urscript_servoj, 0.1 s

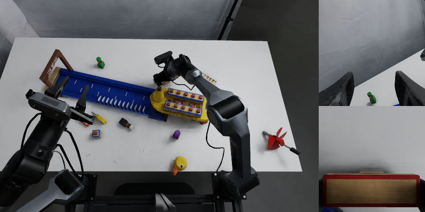R joints 44 133 -103 -1 45 0, 478 -56 47, 33 17 -93, 45 -89 0, 95. L joints -46 40 -50 51 36 -26, 242 212 391, 96 -25 -15, -29 -87 -39, 47. Camera -6 2 851, 38 -2 -92, -1 -100 2
servoj([0.7618, 2.3172, -1.7983, -0.0234, 0.7917, -0.0013]) # right
rq_move(13) # right
servoj([-0.7975, 0.6942, -0.8700, 0.8847, 0.6276, -0.4591]) # left
rq_move(135) # left

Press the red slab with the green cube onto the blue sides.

servoj([0.7628, 2.2772, -1.8478, -0.0223, 0.8752, -0.0126]) # right
rq_move(118) # right
